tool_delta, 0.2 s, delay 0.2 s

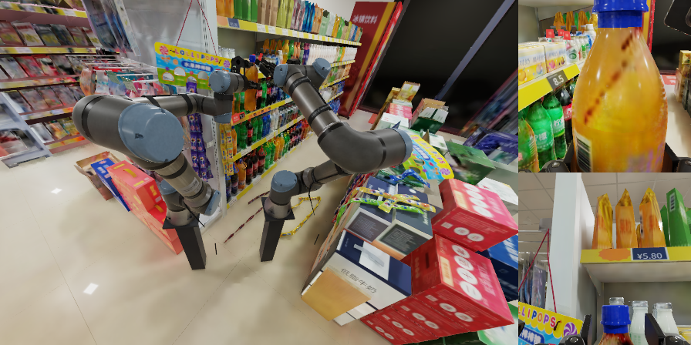R 13 100 946, -80 -38 47, 51 0 86, 49. L -21 208 973, 38 19 90, 92 0 -39, 69. Camera 1346, 6 63 77, 100 -9 0

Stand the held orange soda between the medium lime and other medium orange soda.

R499500508500500500501 L500500500500500500460
